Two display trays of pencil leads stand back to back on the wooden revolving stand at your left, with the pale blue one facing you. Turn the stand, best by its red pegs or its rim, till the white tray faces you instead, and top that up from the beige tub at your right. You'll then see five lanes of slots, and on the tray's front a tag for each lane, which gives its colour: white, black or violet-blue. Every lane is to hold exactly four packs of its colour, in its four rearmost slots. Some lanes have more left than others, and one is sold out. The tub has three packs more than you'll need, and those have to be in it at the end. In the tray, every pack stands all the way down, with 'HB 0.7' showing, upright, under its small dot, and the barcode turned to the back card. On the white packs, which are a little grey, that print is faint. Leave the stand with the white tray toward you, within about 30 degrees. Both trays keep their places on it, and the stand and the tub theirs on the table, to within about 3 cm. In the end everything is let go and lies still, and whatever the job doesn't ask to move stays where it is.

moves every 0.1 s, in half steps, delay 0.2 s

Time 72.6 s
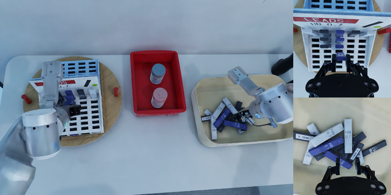C569 R602698314512597521586479546031e641604243 L460677308495586550599499512019e431622203

L496496502
L496496502
L496500500
hold
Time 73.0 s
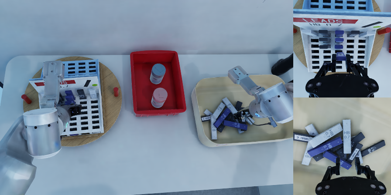C569 R602698314512597522586479546031e640604244 L460677308495586550599499512019e431621203

hold
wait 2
R500506502
R502512502
R502516500
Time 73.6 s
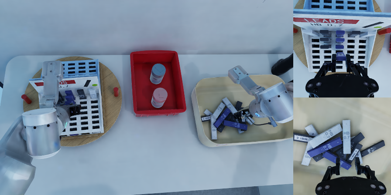C569 R602698315512597522586479545031e640604244 L459677308495586550599499512019e431621203

R502518498e487492505
R502518500e485490504
R504512502
R502512504502500498500
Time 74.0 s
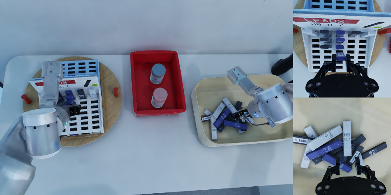C569 R603701315512597522586479546031e639604244 L459677308495586550599499512019e431621203

R502516502
R502518498
R502518498e490498503 L500504502
R502518498e489498505 L499508506498500502490
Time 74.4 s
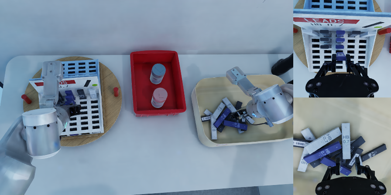C569 R603703316513596523586478545031e638604245 L459677308495586550599499512019e431621203

R504512500 L497510506
R504512502 L502510502
R504516500 L500510500
R502518496 L502512498
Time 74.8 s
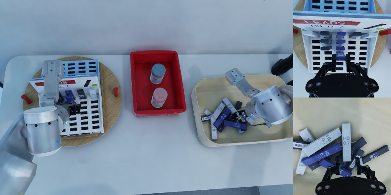C569 R603706317513596523586478545031e636604245 L459678309494587550599500512019e432621204

R502518496 L502512500
R502518498 L502514500
R504518498 L502514498
R502516498 L502514498
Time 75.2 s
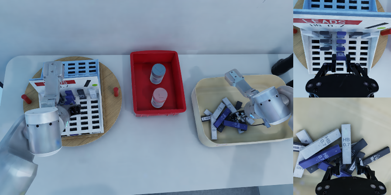C569 R604708317513596523586478545031e636605246 L459680309494587550599500512019e432622204

R502514498 L502516500
R500512498 L502516500
R498510504 L500516498
R495510507 L500514498
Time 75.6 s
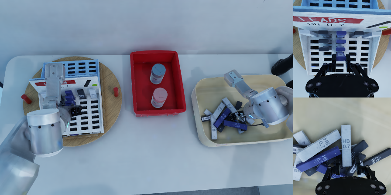C569 R604710318513596523586478545031e635607246 L459683309494587550599500512019e432622204

R495508507 L500514498
R498506502 L500514500
R498504498 L500514500
R498504496 L502514498
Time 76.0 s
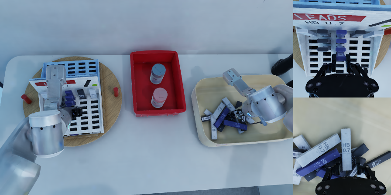C569 R604711319513596524586478545031e634607247 L459685309494587550599500512019e432623204

R498504496 L502516498
R498504496 L502512498
R500500500 L500500500500500500490
R500500500
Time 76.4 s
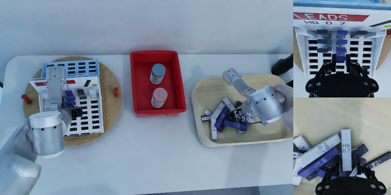C569 R603711319513596523586478545031e634608247 L459686310494586550599500512019e432623204

L500500498
hold
hold
R500504500 L500500500500500500514
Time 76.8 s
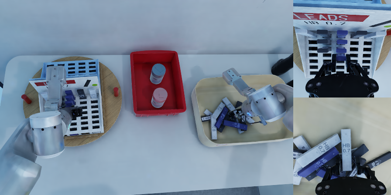C569 R604711319513596523586478545031e634608247 L459686310494586550599500513019e432623204

R500508500 L500500500500500500509
R500506500 L500500498500500500506
hold
R500500500502500500479
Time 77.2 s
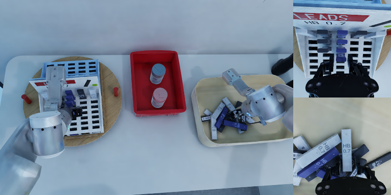C569 R604712319513597523586478545031e633608247 L459686310494586550599500513028e432623204

R500500500502500500479
R502500498500500500486
R502500500500500500492
R502500500500500500492
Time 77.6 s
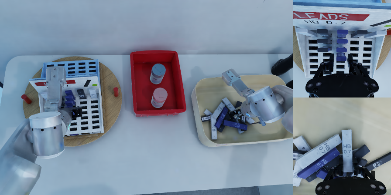C569 R603712319513596524586478545019e634608247 L459686309494586550599500513028e432623204

R502500500500500500492
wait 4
R500472498 L501474490
R498444496 L504450480502500498500
R490424499510496501490 L514420467515500492500
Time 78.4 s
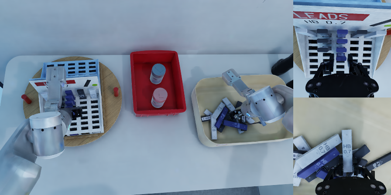C569 R604709318513597523586478546019e635605246 L459684308494587550599499513028e431622200

R484420500518490500490 L524406453524500485500
R480430496524484499490 L540432456519500480508
R480436496528482499490 L554462468513498477508
R487462494518488500490 L540486485508500487506
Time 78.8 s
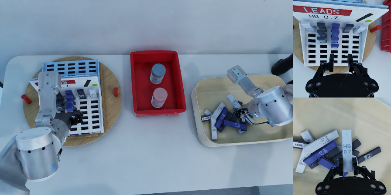C569 R602695318512592537582470549019e641599242 L466669300504580560598486513032e428620192

R487466494520488500490 L544498489503502488500
R480458496528484499490 L560502491504500482500
R470458484531480498490 L574504489505502478500
R466464482531480498490e535508478 L574504487503502478500
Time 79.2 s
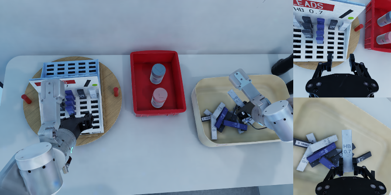C569 R599688318509586551578462551019e647596238 L475668298511577563596476513035e427619189

R458478477530480500490e530518484 L570504488502500480500
R455488474528480499490 L568504490504502480500
R452498466527480497490 L568506488504502480500
R450500468528480499490 L564508488502502482500
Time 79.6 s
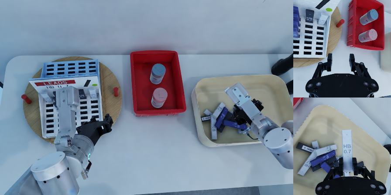C569 R592682315502571570569448550019e652597235 L489668297523572566591461511035e427620189

R450504466526480499490e505536507 L564508488502502484500
R452506466525482497490e503540508 L562506489502502484500
R451508468522482499490 L560506489502502482500
R451508468522482501490 L556506489502502484500
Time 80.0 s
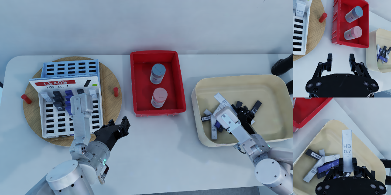C569 R581680310492552585561435546019e652602236 L502668295532566568585449510035e427622191

R457506471522484499490 L554508488502502484500
R457508471522484499490 L554506490502502482500
R457506473522482499490e497554508 L550506490502502482500
R461508473523482497490e504562502 L548506490502502482500e505526505
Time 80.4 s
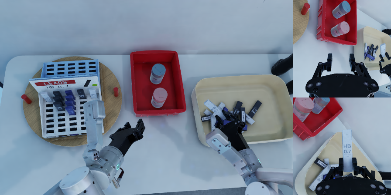C569 R574679306483538591556428540019e651608238 L511668294539561569579439508035e428624192

R469512474522486499490 L546506489502502480500e506528503
R469510476522484499490 L545506491503500478500
R468508478522482499490e500552498 L539508491503500478500
R472506482525484497490e505558491 L539506491503502478500
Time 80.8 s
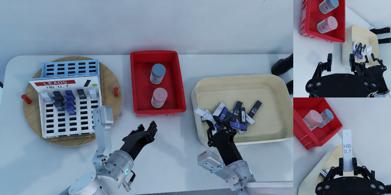C569 R565678301470518593549419532019e650618239 L521668292548551571568427506035e429628193

R480512483524486499490 L535508492503502478500
R478508483526484499490 L533506492505500478500
R476508485527482497490e499544492 L529508493502500480500
R478506485529482495490e506550487 L529508491502502482500
